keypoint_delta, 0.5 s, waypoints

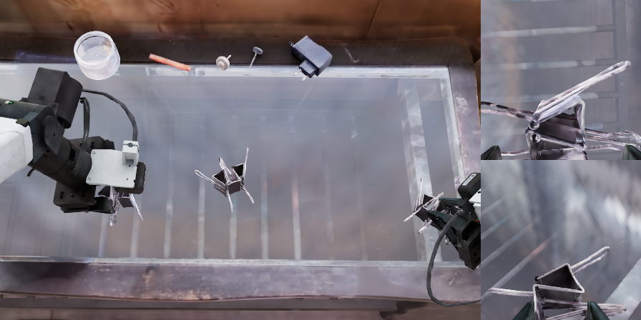R 324 830 257, -58 55 60, 72 0 69, 27. L -200 820 287, 34 94 -2, -5 0 -100, 61. Camera 877, 1 92 38, 100 -1 0

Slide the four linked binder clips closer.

R499499500512502510492502490 L499466494505506519506488527
